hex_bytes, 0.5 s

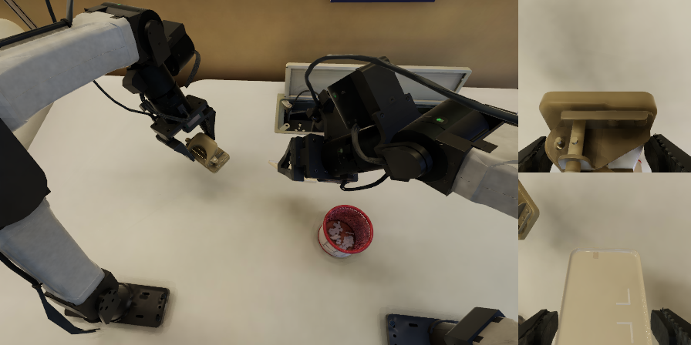R 50 411 204, -54 81 23, 84 53 14, 54. L -150 451 283, 26 94 -23, 63 2 77, 51. Camera 566, -5 90 43, 100 5 0

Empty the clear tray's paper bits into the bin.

7FD77297888698A418D45800800800800800800DFA
